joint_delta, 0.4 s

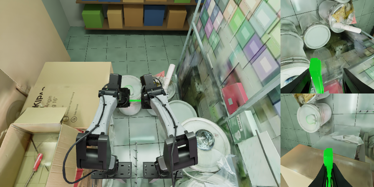R joints 15 84 70 -51 1 104, 335 -45 295, 41 9 -91, -91 0 -41, 8. L joints -5 84 66 -45 18 -95, 347 53 292, 41 -34 -85, 90 0 44, 45. Camera -94 1 1041, 54 -2 -84, -1 -100 2

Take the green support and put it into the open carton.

R499500497501500496492 L493502481505510492483
